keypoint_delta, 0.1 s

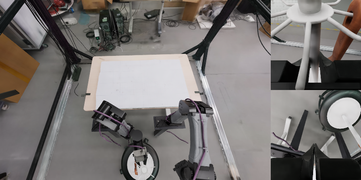R 228 764 -71, 8 99 -13, -89 1 -46, 0. L 40 788 -88, 20 0 -98, -98 -1 -20, 18. Camera 911, 0 88 47, 100 0 0

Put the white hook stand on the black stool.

R500500500500500500500500500 L499510503517502503482502496
